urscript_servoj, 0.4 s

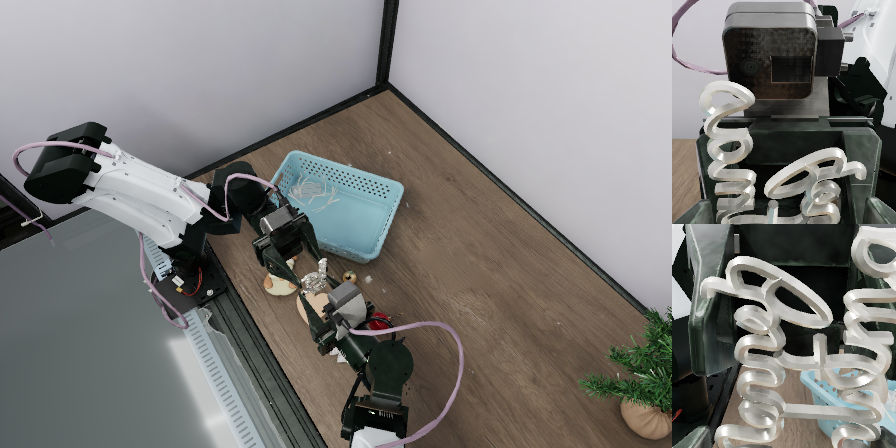R joints 44 74 22 54 -48 1, 152 17 220, -4 100 2, 100 4 0, 50. L joints -35 60 17 54 53 -10, 153 34 254, 2 -100 9, -100 -2 2, 47. Camera 29 -214 832, 31 44 -84, 82 -57 0
servoj([0.7722, 1.2977, 0.3893, 0.9403, -0.8349, 0.0111]) # right
rq_move(120) # right
servoj([-0.6090, 1.0502, 0.3050, 0.9357, 0.9258, -0.1781]) # left
rq_move(127) # left

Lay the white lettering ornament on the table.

rq_move(136) # right
rq_move(61) # left
